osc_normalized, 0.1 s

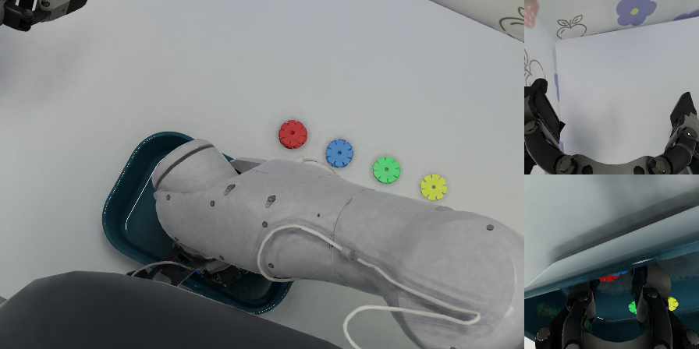R 241 83 18, -20 -1 -98, 50 86 -11, 37. L 460 349 243, 79 -20 -58, -26 -96 -3, 121. Camera 193 -10 1037, 17 7 -98, 37 -93 0

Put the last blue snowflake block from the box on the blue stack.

[0.000, 0.000, 0.000, 0.000, 0.000, 0.000, 0.48, 0.000, 0.000, 0.000, 0.000, 0.000, 0.000, -1.00]
